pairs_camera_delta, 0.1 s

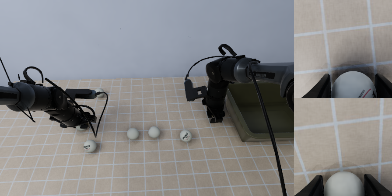R 234 61 654, 16 64 75, 4 -77 64, 42. L -231 92 640, 5 41 91, 100 3 -7, 41. Camera 537, -2 -70 -71

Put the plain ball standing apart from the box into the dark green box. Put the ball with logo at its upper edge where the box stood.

R: position x=+2 y=+0 z=+1 rotation rx=-0.4 ry=+0.3 rz=+0.4 grip=-9 | L: position x=+2 y=+1 z=+0 rotation rx=+0.0 ry=+0.3 rz=+0.4 grip=-8
